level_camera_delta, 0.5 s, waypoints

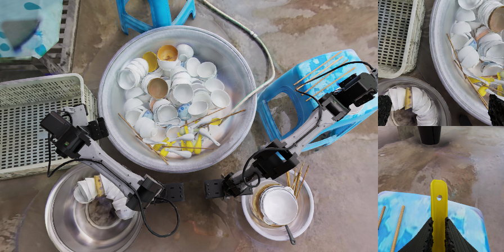R 634 813 384, 82 34 47, 50 1 -87, 13. L -357 868 232, -14 89 43, 95 -1 32, 94. Camera 1418, 0 96 27, 100 0 0

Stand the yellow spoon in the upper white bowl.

R511480489502506494487 L500500500500500500501
